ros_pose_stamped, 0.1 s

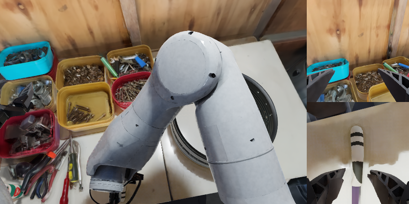R 179 44 28, -1 1 -100, 26 97 1, 45. L 462 300 262, 92 -27 -27, -28 -96 -1, 79. Camera 105 -49 775, 41 -7 -91, -17 -99 0
right_pose: {position: {x: 0.1794, y: 0.0443, z: 0.0282}, orientation: {x: -0.132, y: -0.991, z: -0.004, w: 0.006}}
right_gripper: {position: 0.0453}
left_pose: {position: {x: 0.4620, y: 0.3002, z: 0.2622}, orientation: {x: 0.788, y: -0.117, z: 0.599, w: 0.084}}
left_gripper: {position: 0.0788}

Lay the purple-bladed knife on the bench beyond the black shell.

right_pose: {position: {x: 0.1816, y: 0.0437, z: 0.0241}, orientation: {x: -0.129, y: -0.992, z: -0.003, w: 0.002}}
right_gripper: {position: 0.0440}
